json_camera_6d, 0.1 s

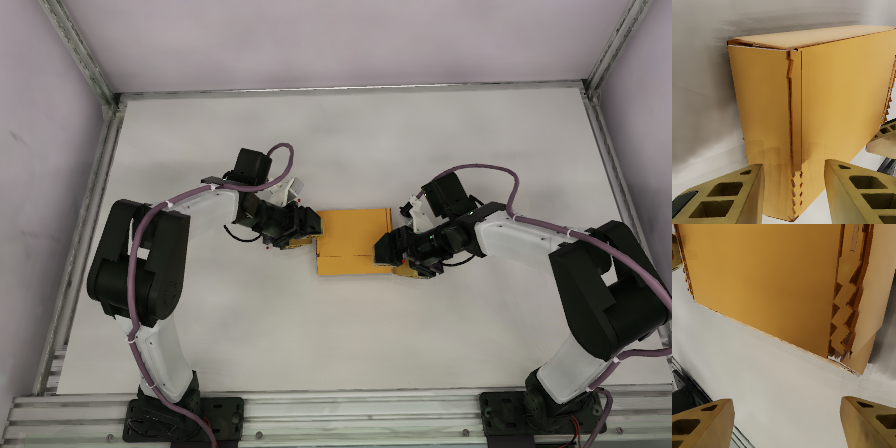R 97 78 966, -68 37 63, 74 31 60, 53. L -44 24 1011, 73 31 61, 68 -37 -63, 29. Camera 943, -3 -48 -87
{"right": {"position": [0.097, 0.078, 0.966], "rotation": [-0.026, -0.873, 0.487, 0.735, 0.313, 0.601], "gripper": 0.053}, "left": {"position": [-0.044, 0.024, 1.011], "rotation": [-0.029, -0.877, 0.479, 0.681, -0.369, -0.633], "gripper": 0.029}}

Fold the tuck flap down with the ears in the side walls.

{"right": {"position": [0.094, 0.079, 0.966], "rotation": [-0.028, -0.873, 0.486, 0.733, 0.312, 0.604], "gripper": 0.054}, "left": {"position": [-0.042, 0.025, 1.014], "rotation": [-0.021, -0.880, 0.474, 0.681, -0.360, -0.638], "gripper": 0.030}}
